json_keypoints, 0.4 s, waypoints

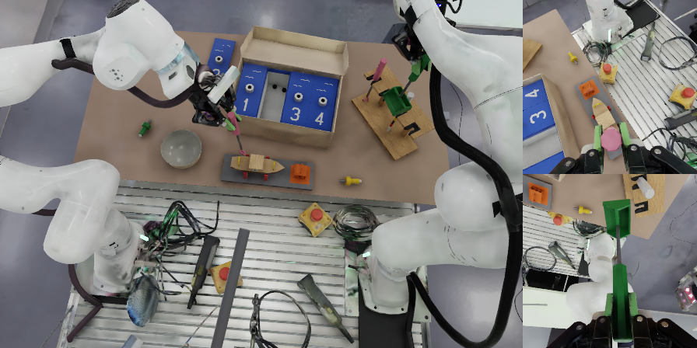R 322 -340 443, -36 -24 -90, 43 -90 6, 19. L 221 68 315, -23 -59 -77, -90 42 -6, 19. Camera -248 -25 1162, 37 1 -93, 8 -100 1
{"right": {"points": [365.6, -311.2, 551.3, 313.6, -322.3, 441.9, 330.5, -357.4, 444.4]}, "left": {"points": [248.7, 138.5, 407.5, 203.9, 75.8, 313.5, 238.9, 59.5, 315.7]}}

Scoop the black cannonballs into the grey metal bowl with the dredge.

{"right": {"points": [389.8, -271.5, 521.9, 352.8, -279.3, 407.6, 357.0, -299.1, 409.4]}, "left": {"points": [248.4, 138.7, 407.4, 212.2, 71.9, 314.1, 230.6, 63.4, 315.2]}}
